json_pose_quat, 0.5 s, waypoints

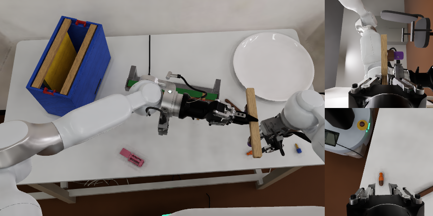R 407 -305 66, -4 12 -99, 96 29 0, 33. L 396 -213 338, -25 -97 0, -1 0 -100, 14. Camera 108 26 1081, 40 -1 -91, -2 -100 0
{"right": {"position": [0.407, -0.305, 0.066], "rotation": [0.053, -0.596, -0.800, -0.038], "gripper": 0.033}, "left": {"position": [0.396, -0.213, 0.338], "rotation": [0.093, -0.085, -0.701, 0.702], "gripper": 0.014}}

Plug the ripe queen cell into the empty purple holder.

{"right": {"position": [0.404, -0.299, 0.013], "rotation": [0.052, -0.589, -0.806, -0.037], "gripper": 0.032}, "left": {"rotation": [0.092, -0.085, -0.701, 0.702], "gripper": 0.000}}
